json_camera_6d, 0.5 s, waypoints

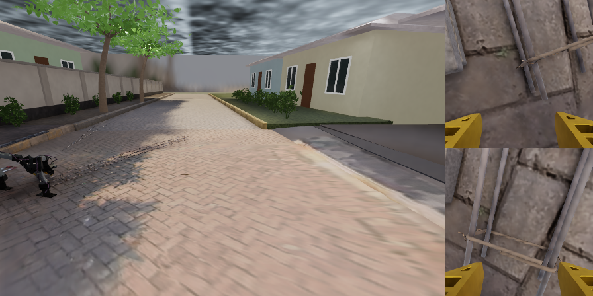R -2003 301 2442, -16 80 58, 95 29 -13, 52. L -2176 303 2453, 47 80 38, 68 -5 -74, 52. Camera 1122, 0 -96 -28
{"right": {"position": [-2.003, 0.301, 2.442], "rotation": [0.266, -0.528, 0.806, 0.950, 0.287, -0.126], "gripper": 0.052}, "left": {"position": [-2.176, 0.303, 2.453], "rotation": [0.568, -0.601, 0.563, 0.676, -0.051, -0.736], "gripper": 0.052}}

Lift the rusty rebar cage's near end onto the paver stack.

{"right": {"position": [-1.977, 0.326, 2.431], "rotation": [0.436, -0.375, 0.818, 0.872, 0.401, -0.280], "gripper": 0.051}, "left": {"position": [-2.150, 0.326, 2.444], "rotation": [0.409, -0.599, 0.688, 0.793, -0.140, -0.593], "gripper": 0.047}}
